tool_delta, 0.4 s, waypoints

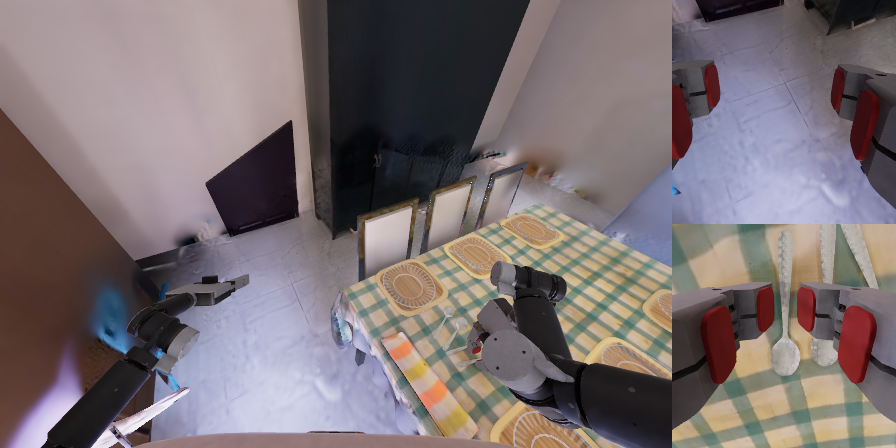R 479 850 290, 0 100 1, -18 -1 98, 27. L -415 759 539, -1 68 74, 100 0 2, 106. Base. Camera 892, 0 65 76, 100 0 0

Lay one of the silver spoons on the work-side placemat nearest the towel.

R481499513505489501499 B500500500
